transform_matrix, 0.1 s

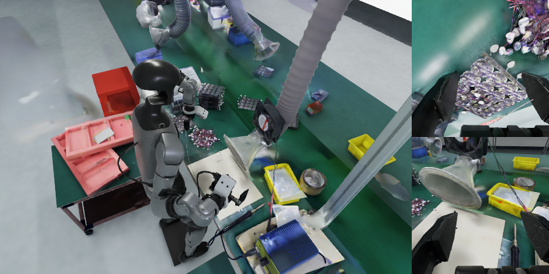R 171 -279 162, 89 39 -25, 39 -92 -3, 80. L 191 200 12, -4 3 -100, -63 -78 0, 79. Camera -109 -632 892, 28 60 -74, 90 -43 0
right matrix: 0.243 0.393 0.887 0.171 0.073 -0.919 0.387 -0.279 0.967 -0.030 -0.252 0.162; gripper: 0.080
left matrix: 0.775 -0.630 -0.042 0.191 -0.629 -0.776 0.031 0.200 -0.052 0.002 -0.999 0.012; gripper: 0.079

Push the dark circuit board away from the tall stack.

right matrix: 0.243 0.393 0.887 0.171 0.073 -0.919 0.388 -0.279 0.967 -0.030 -0.252 0.162
left matrix: 0.774 -0.630 -0.067 0.175 -0.630 -0.776 0.023 0.198 -0.067 0.025 -0.997 0.009; gripper: 0.080
